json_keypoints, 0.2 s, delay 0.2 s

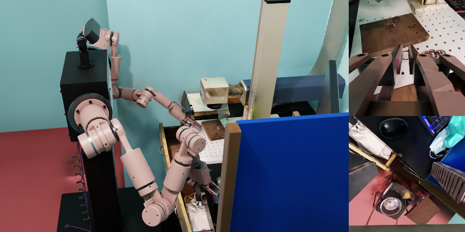R 386 -447 154, 30 -2 -96, 62 -76 21, 81. L 472 163 43, 74 -19 -64, -25 -97 -1, 10. Camera 108 -1491 1272, 12 82 -56, 99 -14 0
{"right": {"points": [351.0, -445.1, 269.0, 355.0, -408.9, 143.9, 417.8, -485.7, 164.8]}, "left": {"points": [382.7, 185.4, 120.1, 468.3, 148.1, 43.1, 476.0, 177.5, 43.4]}}

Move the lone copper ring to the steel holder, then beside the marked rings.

{"left": {"points": [410.2, 195.6, 115.5, 504.5, 158.5, 50.0, 510.8, 181.7, 50.4]}}
